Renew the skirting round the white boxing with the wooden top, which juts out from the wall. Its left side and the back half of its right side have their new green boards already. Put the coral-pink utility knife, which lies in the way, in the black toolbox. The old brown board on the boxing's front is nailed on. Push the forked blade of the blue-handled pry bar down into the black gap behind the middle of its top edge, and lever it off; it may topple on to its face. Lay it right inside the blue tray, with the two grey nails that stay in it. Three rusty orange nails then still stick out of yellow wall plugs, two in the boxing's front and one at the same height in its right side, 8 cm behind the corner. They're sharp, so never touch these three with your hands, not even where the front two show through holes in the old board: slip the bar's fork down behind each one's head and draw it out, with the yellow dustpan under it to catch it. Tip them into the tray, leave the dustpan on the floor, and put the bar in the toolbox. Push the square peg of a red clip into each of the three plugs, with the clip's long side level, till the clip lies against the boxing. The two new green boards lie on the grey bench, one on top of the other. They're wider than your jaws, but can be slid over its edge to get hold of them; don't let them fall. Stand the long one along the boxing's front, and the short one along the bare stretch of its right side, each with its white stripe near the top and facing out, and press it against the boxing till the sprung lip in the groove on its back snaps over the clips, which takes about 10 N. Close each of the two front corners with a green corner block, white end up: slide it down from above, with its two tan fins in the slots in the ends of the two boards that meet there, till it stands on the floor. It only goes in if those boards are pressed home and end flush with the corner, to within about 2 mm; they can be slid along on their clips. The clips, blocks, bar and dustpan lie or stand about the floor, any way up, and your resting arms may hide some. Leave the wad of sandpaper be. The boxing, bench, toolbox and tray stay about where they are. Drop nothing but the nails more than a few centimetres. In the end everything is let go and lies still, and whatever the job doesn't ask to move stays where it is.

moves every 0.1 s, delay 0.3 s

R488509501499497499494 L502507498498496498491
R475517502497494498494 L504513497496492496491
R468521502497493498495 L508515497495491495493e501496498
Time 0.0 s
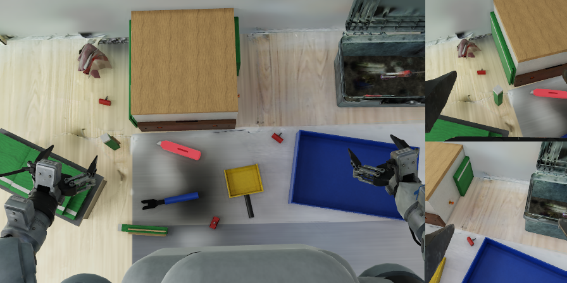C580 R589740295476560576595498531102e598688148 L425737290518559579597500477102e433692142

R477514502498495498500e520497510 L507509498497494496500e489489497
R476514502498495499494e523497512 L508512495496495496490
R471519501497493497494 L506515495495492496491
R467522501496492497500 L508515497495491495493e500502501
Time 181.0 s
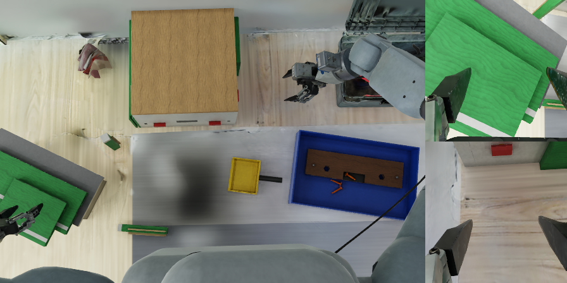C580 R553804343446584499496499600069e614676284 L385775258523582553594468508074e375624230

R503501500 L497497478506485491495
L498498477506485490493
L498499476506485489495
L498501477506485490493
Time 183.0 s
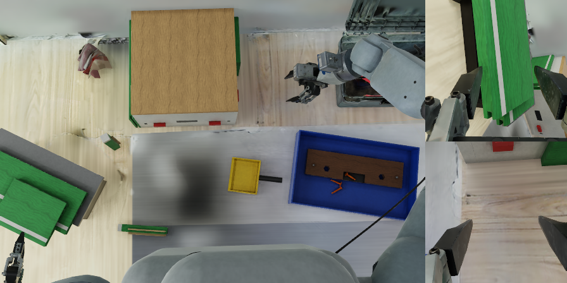C580 R555804343447585498497500600069e614676284 L378782239495546589531416545054e374660190

L498506503502496497500
L498505504503495497500e514508472
L498504502502497498500e515505471
L496499500
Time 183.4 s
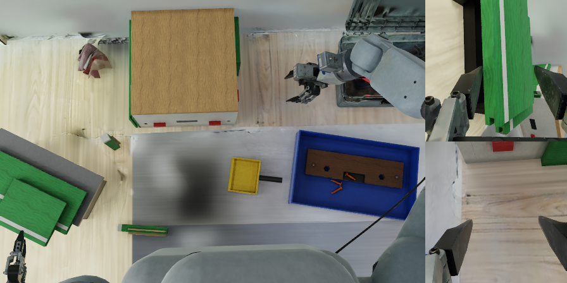C580 R555804343447585498497500600069e614676284 L377784240491544589524414545054e378662182

L497499501
hold
hold
hold
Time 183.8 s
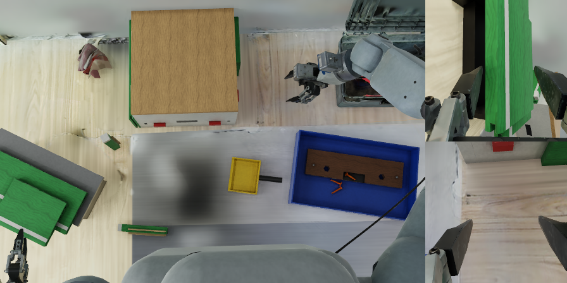C580 R555804343447585498497500600069e614676284 L377785241488542590520412544054e381664175

L502509504
L503517509500499500500
L505512514e510514488
L506505515e508507489
L502491512501499500490
L502481507501500500490
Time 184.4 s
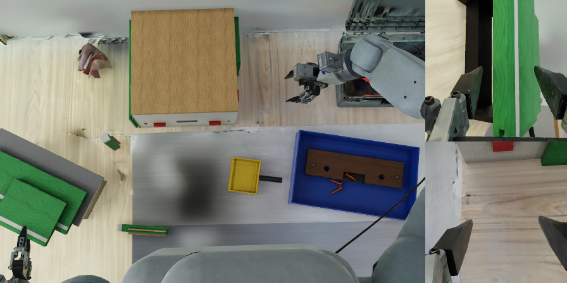C580 R555804343447585498497500600069e614676284 L378790243488543590520413544054e383667173

L503480503500500500485
L503481503500500500490e499482495
L503482505501500499486e502484492
L502481505501500499490
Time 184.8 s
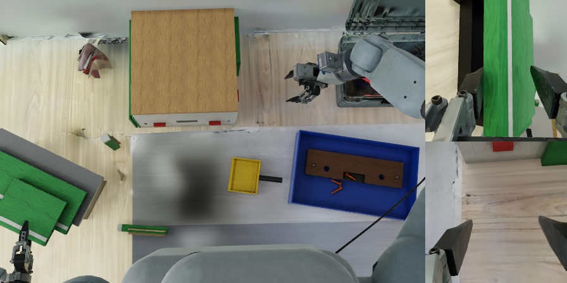C580 R555804343447585498497500600069e614676284 L378786246487542590520413544044e383665172

L503485505501500500485
L503487506501500500489e502490495
L502492504500500500473e503494493
L501496503500500500478
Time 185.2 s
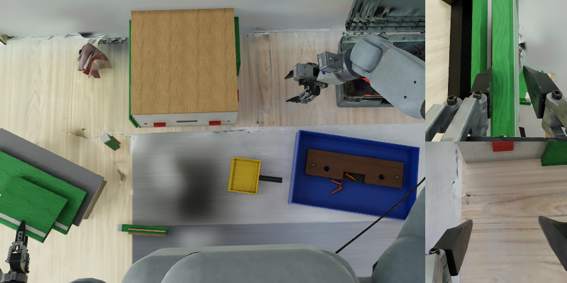C580 R555804343447585498497500600069e614676284 L379780247488542590520412544029e382659171

L501499501500500500482
L501500501500500500482
L501500501500500500482
L501498500
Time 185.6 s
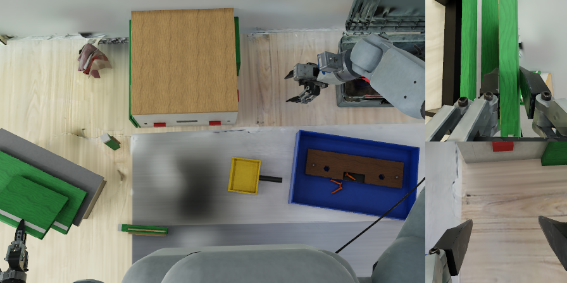C580 R555804343447585498497500600069e614676284 L380777249488542590520412544019e383656170

L500497500
L500498499
Le503500496
Le503501495
hold
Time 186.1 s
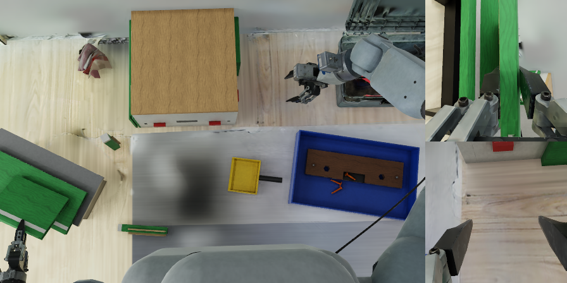C580 R555804343447585498497500600069e614676284 L380777248488542590520413544018e383656170

hold
hold
hold
hold
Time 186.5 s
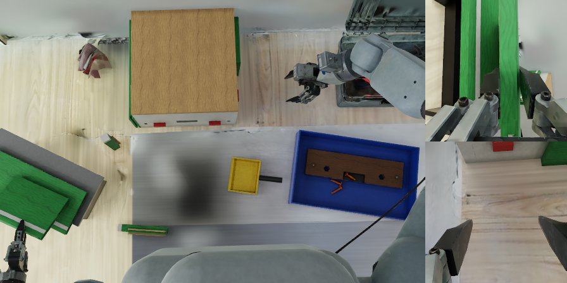C580 R555804343447585498497500600069e614676284 L380777248488542590520413544018e383654169

L507478497500502500490
L513456492499504500490
L524462494498507501490
L531476496497509501490e505470496
L534481498497509500490e510476487
L530486505498507501490
L532492513499508501490
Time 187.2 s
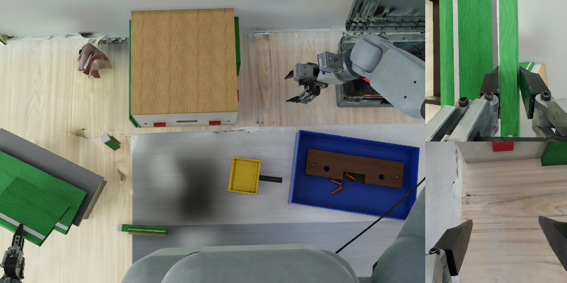C580 R555804343447585498497500600069e614676284 L387764246494544589525414544018e381642173

L535494517499508501490e505497493
L523496511499505501490e511498482
L520495514500504501490
L527498518499506502490
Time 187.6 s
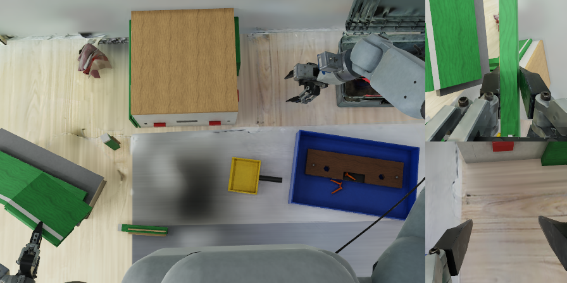C580 R555804343447585498497500600069e614676284 L400760248504548588531416544018e382636171

L535497521499508501490e503506494
L524498514500506500490e510506482
L519496516501504501490
L526499518500506502490
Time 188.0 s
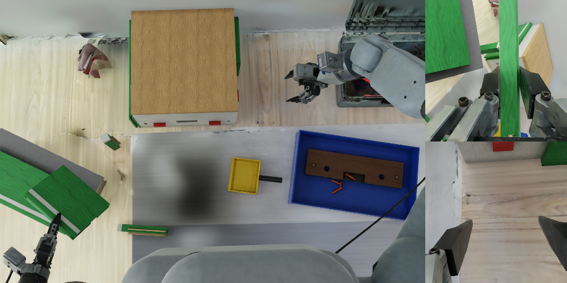C580 R555804343447585498497500600069e614676284 L411760253511551586537418544018e384636170

L535497521500508501490e501510496
L525498514500506500490e509509485
L521496515500504500490
L527499517499506502490
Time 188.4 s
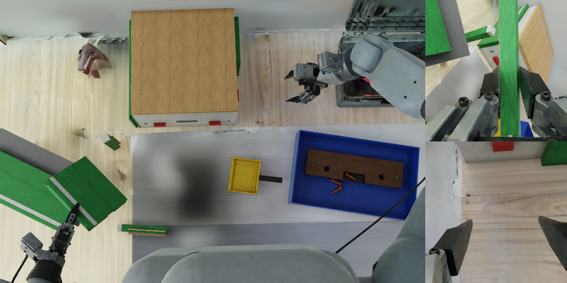C580 R555804343447585498497500600069e614676284 L422760259518552584542419541018e384638168

L535496521500508502490e496514504
L525497514500506501490e503513494
L523496515501505501490
L528499517500506502490
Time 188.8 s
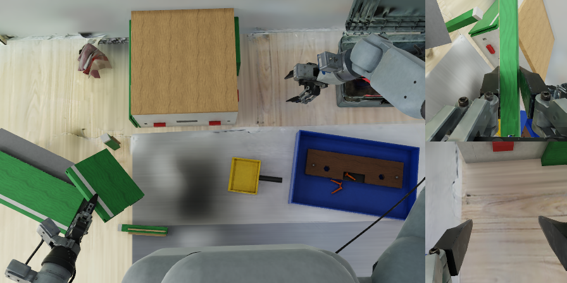C580 R555804343447585498497500600069e614676284 L432760265524554581548421539018e384642167

L535496520500508501490
L525496514500506501490e494513510
L524497514501505502490e494515511
L528499516500506502490
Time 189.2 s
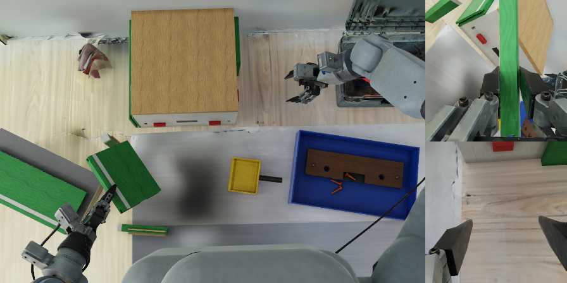C580 R555804343447585498497500600069e614676284 L443760271529556578553423535018e382648170

L535496520500508502490
L525496515501506501490
L525496514501505501490
L528500516500506503490
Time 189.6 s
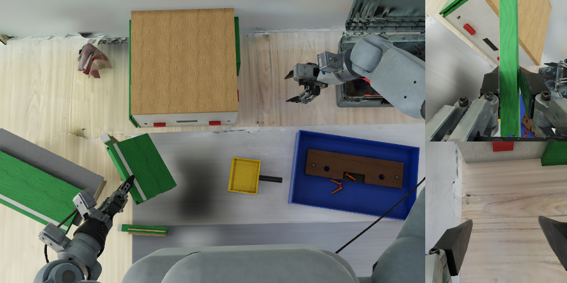C580 R555804343447585498497500600069e614676284 L453760276534558574558425531018e379654177

L535495520501508503490
L525495515501505502490
L525495515501505502490
L530498517501506503490
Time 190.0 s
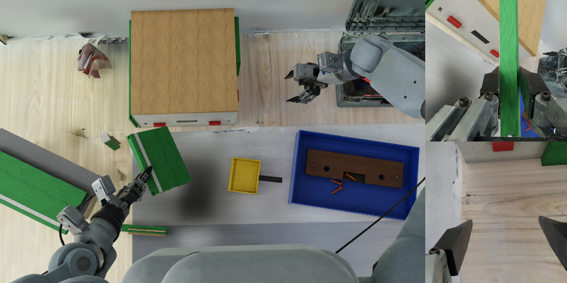C580 R555804343447585498497500600069e614676284 L464761282538560570564428526018e377662184

L534495522502506503490
L524495516501504502490
L524494516501505502490
L529497517501506504490
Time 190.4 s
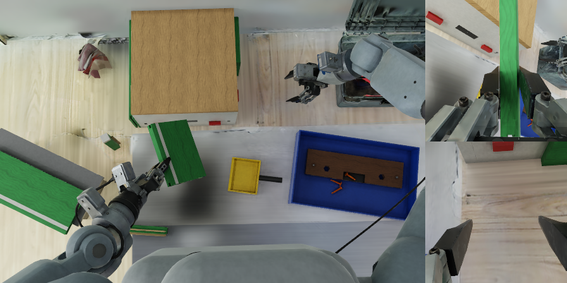C580 R555804343447585498497500600069e614676284 L475761288541562567570431521018e380676185

L534496521502506504490
L524496516501504502490
L523497516501503503490
L527499517501504506490
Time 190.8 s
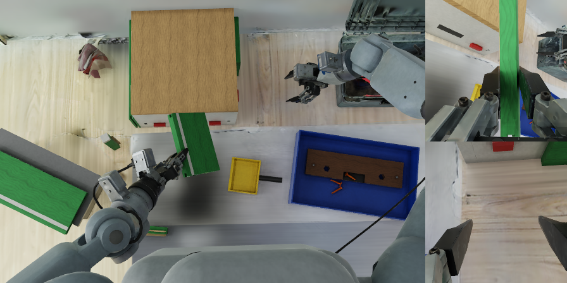C580 R555804343447585498497500600069e614676284 L486760293543564563575435515018e386691188

L535497520501506505490
L523497515501504503490
L522497516501503503490
L527500517500504506490
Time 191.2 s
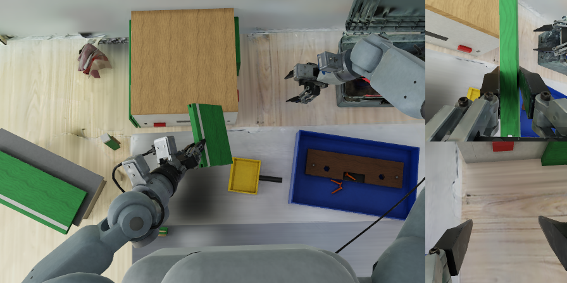C580 R555804343447585498497500600069e614676284 L497760299543567561580440510018e395706194

L534497520501505506490
L524497515501503504490e521518528
L523498515501503504490e521516529
L528500517500504506490
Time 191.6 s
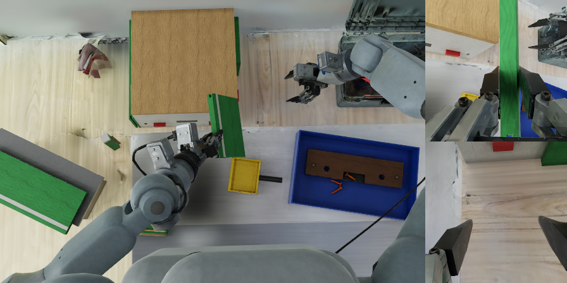C580 R555804343447585498497500600069e614676284 L507760305541570558584446505018e406718204

L534498519500504506490
L523498514501503504490
L523500514501503505490e519505534
L526502517500503508490e526505543
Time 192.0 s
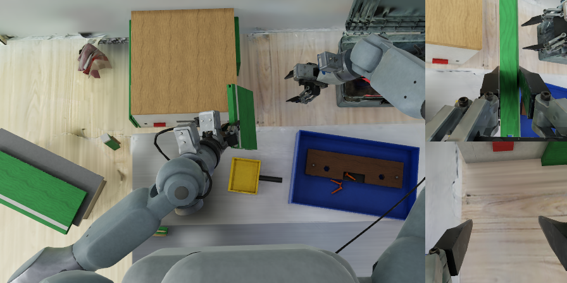C580 R555804343447585498497500600069e614676284 L518760311539573556588453501018e417726216

L534499520500503507490
L523500514500502505490
L519510514500502506490e513495534
L519519517500503508490e513491540
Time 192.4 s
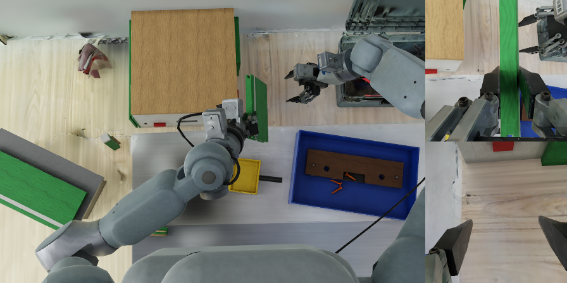C580 R555804343447585498497500600069e614676284 L528760317534576554592460497018e428729230

L522522520500504509490
L513515514500502506490
L503521510500501506490e503491523
L498530510499502508490e499489525
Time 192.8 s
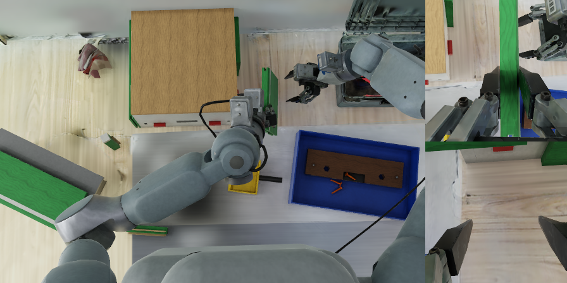C580 R555804343447585498497500600069e614676284 L537765323530580553595469494018e436729243

L496536511499503510490
L497524508500501506490
L497524506500501506490
L495529508499502507490e504492517
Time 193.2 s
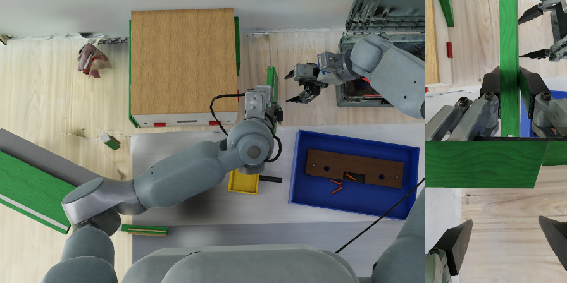C580 R555804343447585498497500600069e614676284 L539775327524583551597478491018e439726252

L493534507499502508490e504490519
L492524508500501507490
L494520506500501506490
L497517506500501504490
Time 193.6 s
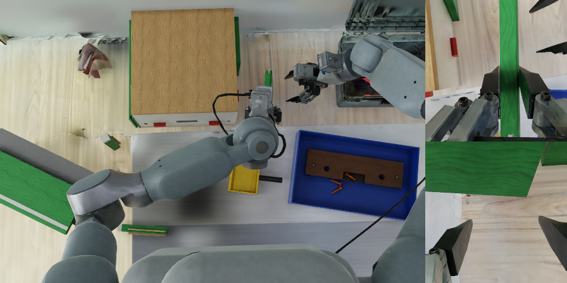C580 R555804343447585498497500600069e614676284 L538787329518586549598486489018e442724256

L496517505500500504490
L496514505500500504490e504493512
L499510504500501503490e503492514
L498506506501501503490
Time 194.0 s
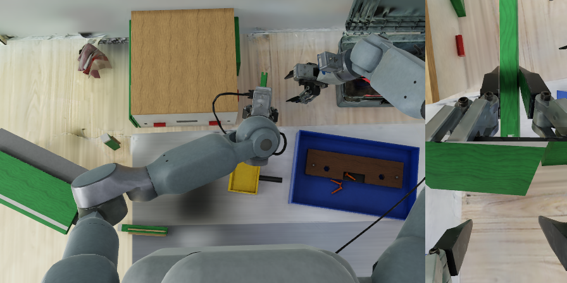C580 R555804343447585498497500600069e614676284 L536796330512587548599493488018e444723259

L498506504
L499505502500500502490
L498505503
L499505503
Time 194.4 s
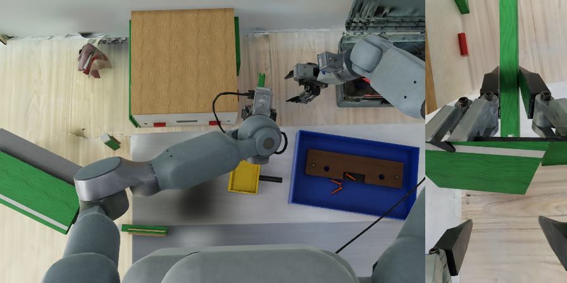C580 R555804343447585498497500600069e614676284 L535800331509588547599496488018e445721262

L499505504500501502490e502494509
L499502503e502494509
L500498504
L500498502
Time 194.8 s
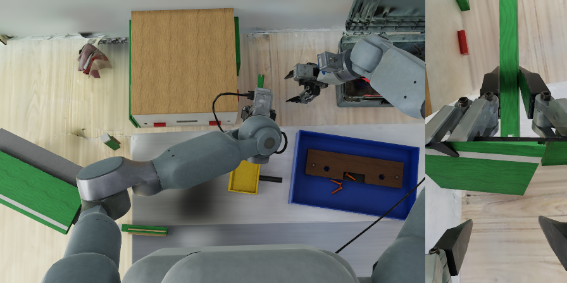C580 R555804343447585498497500600069e614676284 L534803331508588546599498487018e446721262

L500498502
L500498502
L500499502
hold
hold
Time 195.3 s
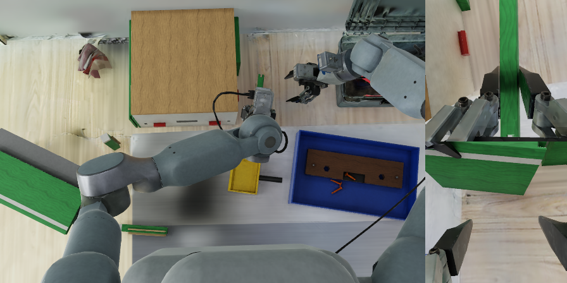C580 R555804343447585498497500600069e614676284 L534803332507588546599499487018e446720264

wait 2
L499503500
L497505500501499500490
L497506500
L497508499
L496508500
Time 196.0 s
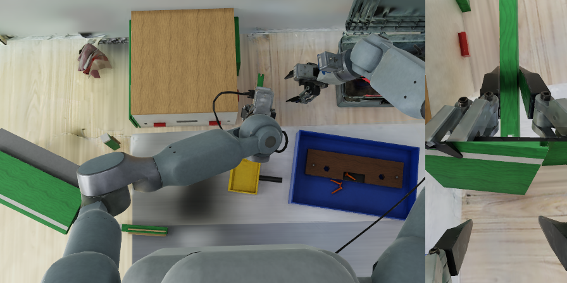C580 R555804343447585498497500600069e614676284 L534803333507588547599499487018e446720264

L495508500
L496506499
L497504499
L499502499e498497503
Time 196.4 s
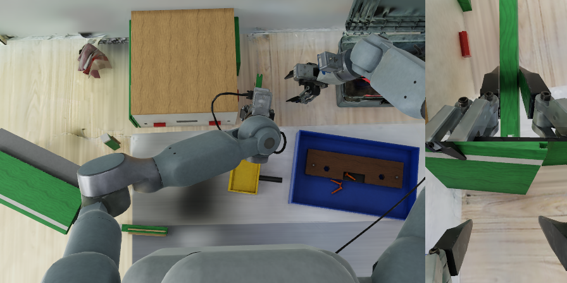C580 R555804343447585498497500600069e614676284 L534806333507588548599499487018e446720264

L499501499e498497503
hold
L498500501
hold
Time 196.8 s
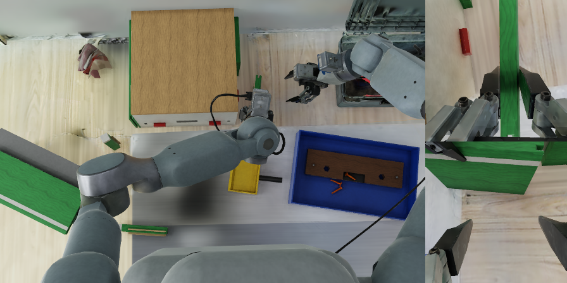C580 R555804343447585498497500600069e614676284 L533807332507588547599499488018e446720264

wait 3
L500500500501500500514
L500500500501500500513
L500501499500500500510
L499502499
